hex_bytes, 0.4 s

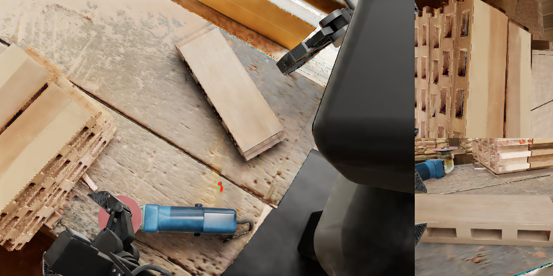R 175 824 354, -76 47 -45, 40 88 25, 33. L -233 668 13, -68 58 45, 56 2 83, 108. Camera 915, 0 97 23, 100 0 0

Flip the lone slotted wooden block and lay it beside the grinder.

80882488E7FD7F980EB40800800800800800800000
